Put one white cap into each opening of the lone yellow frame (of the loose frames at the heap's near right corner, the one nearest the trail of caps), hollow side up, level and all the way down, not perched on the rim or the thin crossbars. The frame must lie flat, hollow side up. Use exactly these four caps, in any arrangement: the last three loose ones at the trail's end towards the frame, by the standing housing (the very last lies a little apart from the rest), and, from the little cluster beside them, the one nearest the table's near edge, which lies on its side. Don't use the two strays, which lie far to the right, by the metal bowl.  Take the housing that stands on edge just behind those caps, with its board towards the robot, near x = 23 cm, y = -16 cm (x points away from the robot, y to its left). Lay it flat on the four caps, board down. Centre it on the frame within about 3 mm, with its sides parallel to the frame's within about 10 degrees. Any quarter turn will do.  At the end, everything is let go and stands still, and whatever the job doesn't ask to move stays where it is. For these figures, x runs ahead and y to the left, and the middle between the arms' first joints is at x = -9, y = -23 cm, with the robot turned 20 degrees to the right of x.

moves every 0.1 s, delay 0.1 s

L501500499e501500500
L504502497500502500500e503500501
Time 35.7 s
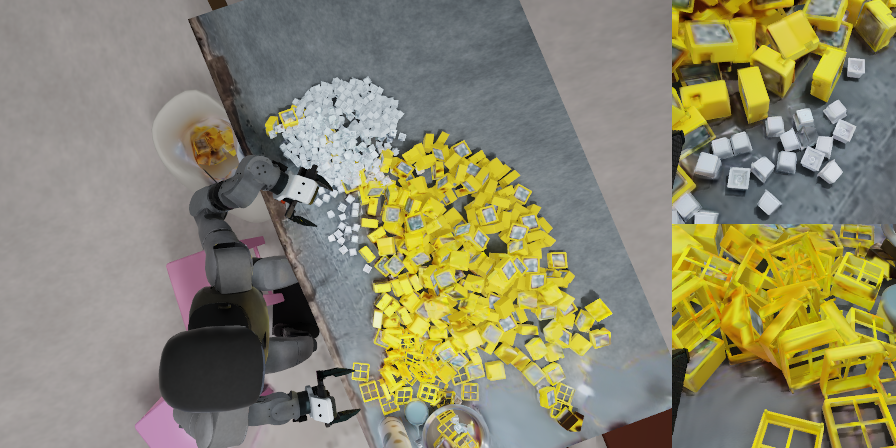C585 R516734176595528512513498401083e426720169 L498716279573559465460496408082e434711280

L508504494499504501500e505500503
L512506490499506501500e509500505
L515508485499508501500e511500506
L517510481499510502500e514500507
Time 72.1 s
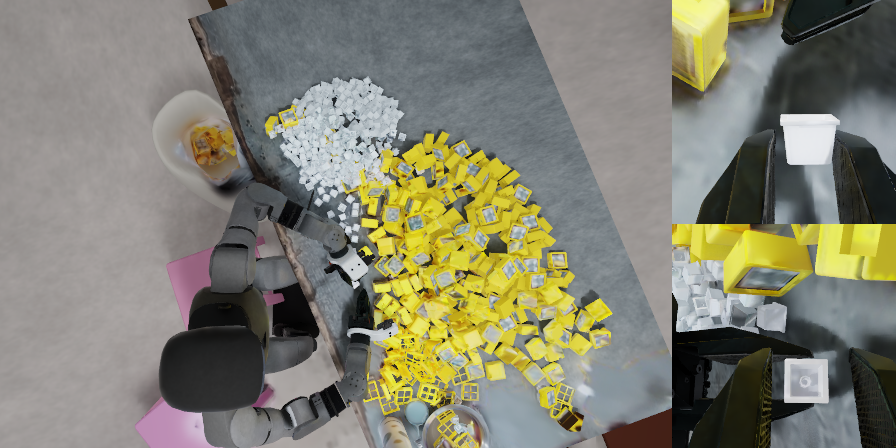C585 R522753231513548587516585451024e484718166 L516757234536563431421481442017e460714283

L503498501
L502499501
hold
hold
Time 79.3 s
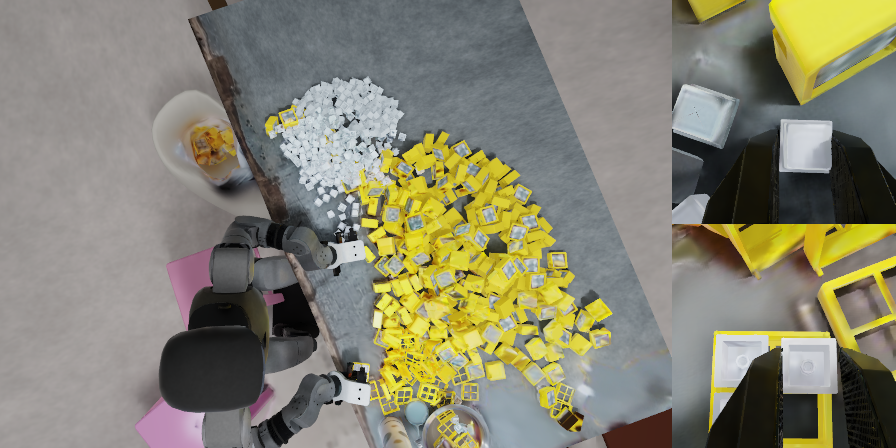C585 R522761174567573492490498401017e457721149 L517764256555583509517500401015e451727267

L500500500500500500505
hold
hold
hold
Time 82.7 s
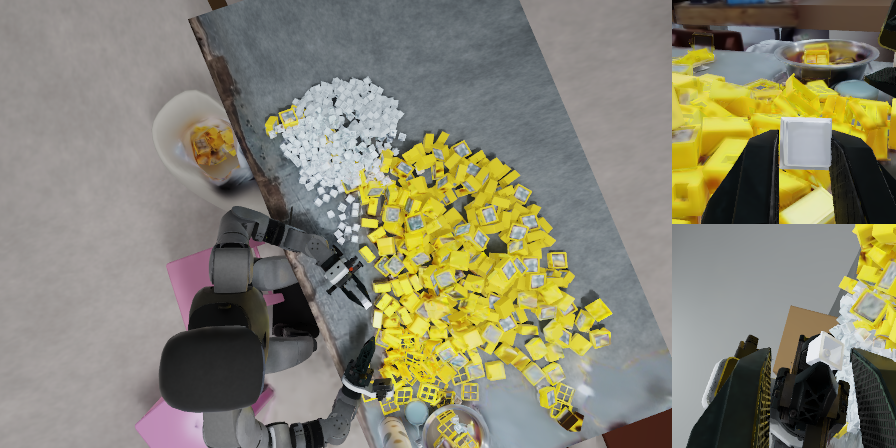C585 R525729206534478591523596515025e472720153 L522731222563492422423506437015e450724271

R500492508518493502500 L496483473493526473500
R501496502509497501500 L497489482495519481500
R501497501505498501500 L498494489496513487500
R501497499 L498498497498506494500
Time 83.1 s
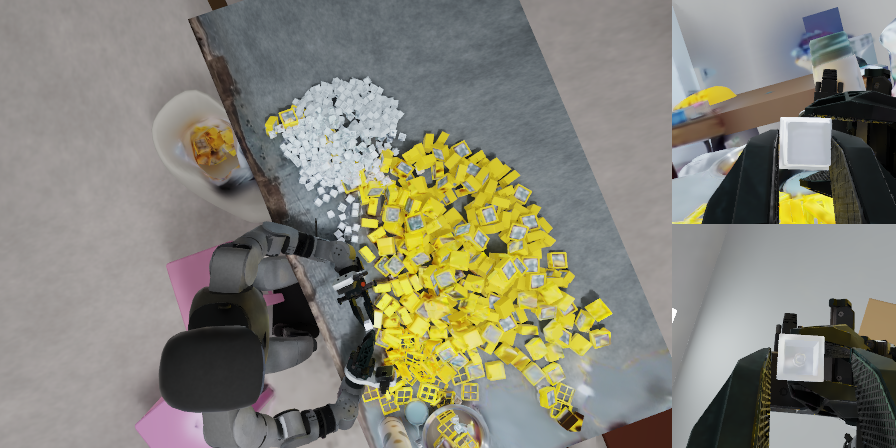C585 R524727209528460587519592535025e478720159 L521724212529471409412529462015e466728263

R502496500 L499498499498502497500
R502495501
R503495501
R502496501
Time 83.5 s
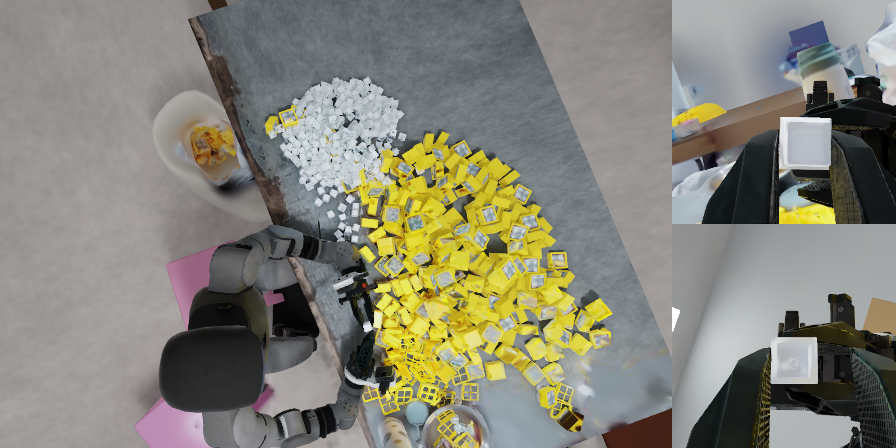C585 R524727209528460587519591536025e479719159 L521723212527469409412531463015e468727261

R502497500
R501498500
hold
hold
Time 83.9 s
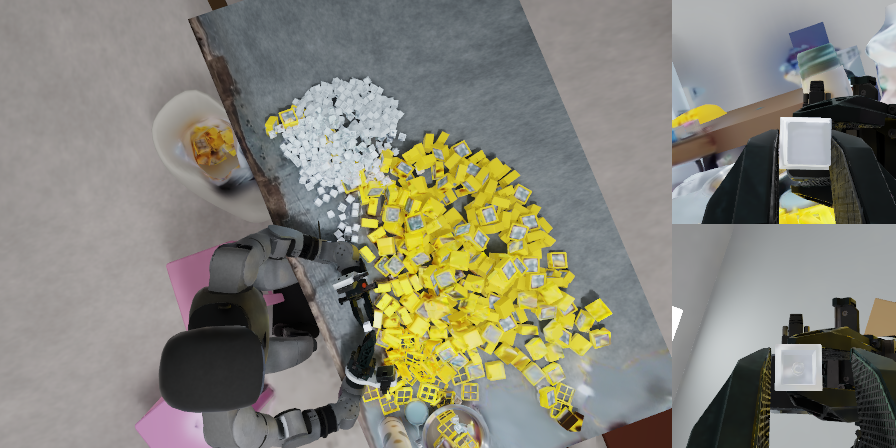C585 R525726209528459587519591537025e479719159 L521723212527468409412531463015e468727261

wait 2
R497498504
R495495509
R493494511
R494494511500500499500
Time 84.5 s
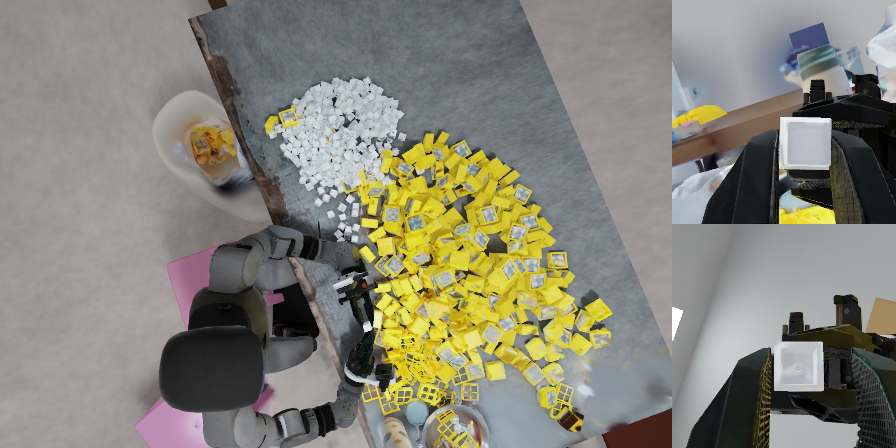C585 R524726211528459587519591537025e478720159 L521723212527468409412531463015e468727261

R496496508
R497497505
R499498502
hold
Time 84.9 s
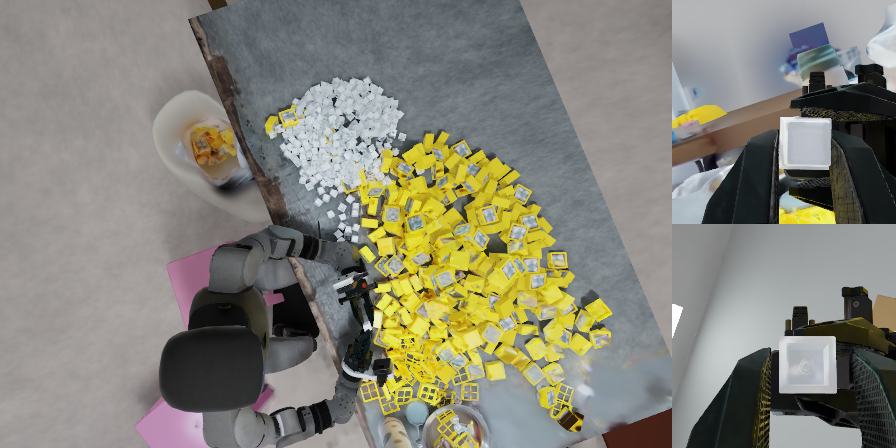C585 R522724214527459587519591537025e476721160 L521723212527468409412531463015e468727261

hold
hold
R500500500500501499487
R500500500500501499487
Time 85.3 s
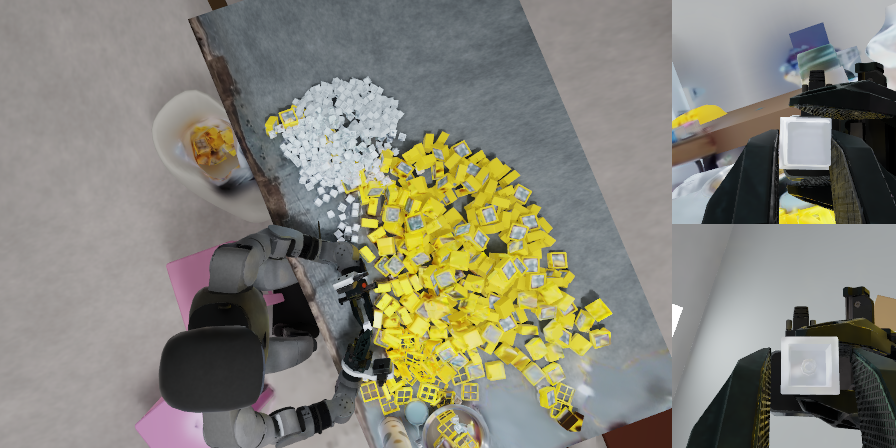C585 R522724214527459587519591536020e476721160 L521723212527468409412531463015e468727261

R500500500500500500492
R500500500500500500495
R500500499500500500495
R500500499500500500495
R500500500500500500505 L500501500501500500514
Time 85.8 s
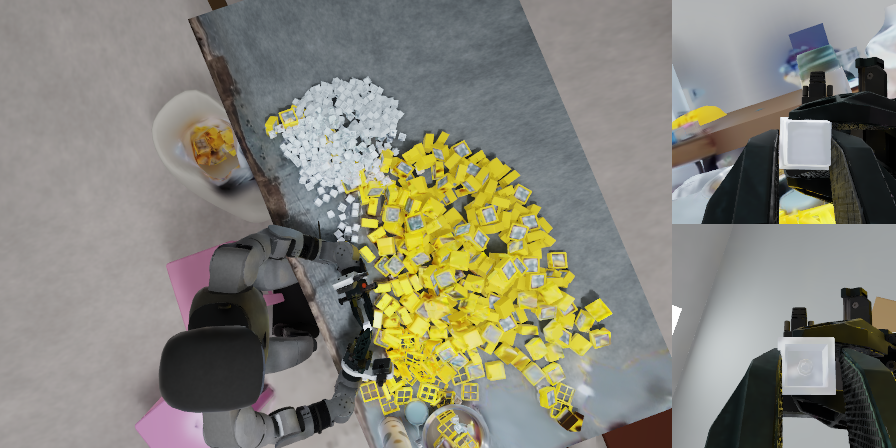C585 R522724214527459587519591536018e475722160 L521723212527468409412531463015e468727261

L500501500501500501514
L500501500501500500509
hold
hold
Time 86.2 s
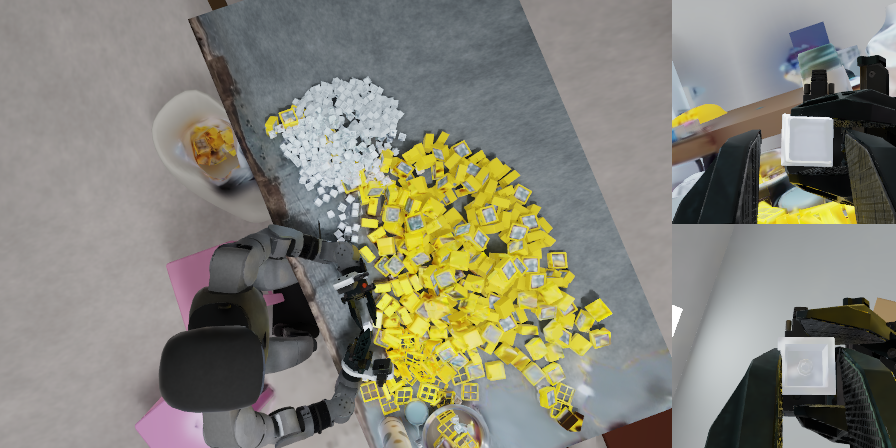C585 R522724214527459587520591537018e475722160 L521723212527469409412530463027e468727261

hold
L497504510
L494507520
R503502490497501500500 L498516534508494510500
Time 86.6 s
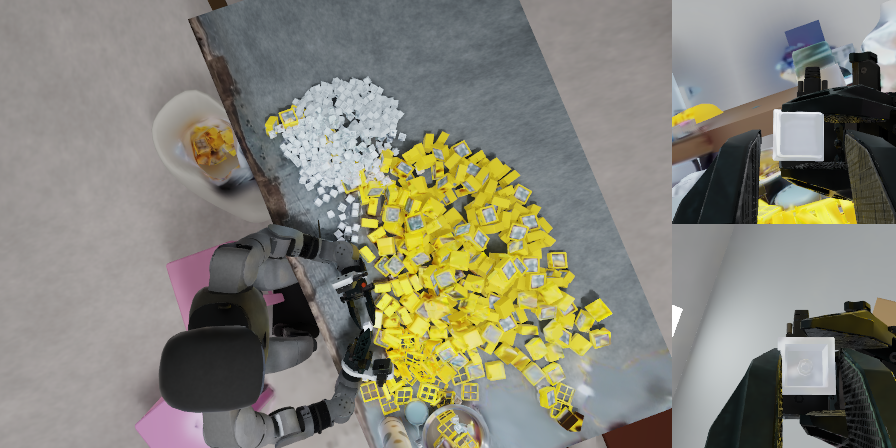C585 R522724214527459587520591537018e475721159 L520724213526469408412531465027e467727263

R506503479494502500500 L503523542517489519500
R504511473480507500500 L507526542525486526500
R501518473468512500500 L510524536526486527500
R498518474461514498500 L511525535527485528505
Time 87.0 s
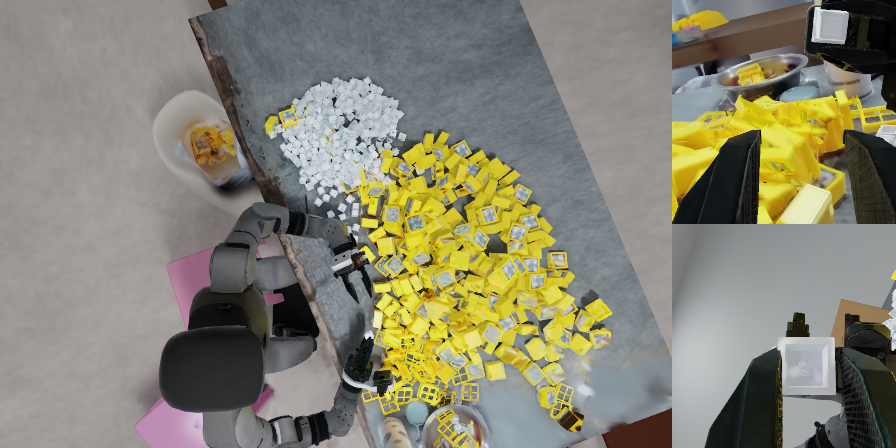C585 R523730206534480592519597514018e471719153 L521735229543504410411517459027e460720277

R499515476460515496500 L512527537528484529505
R501515475459516496500 L511527539528483529500
R501516474459516496500 L510527540528482529500
R501516472458516496500 L509525538526483527500
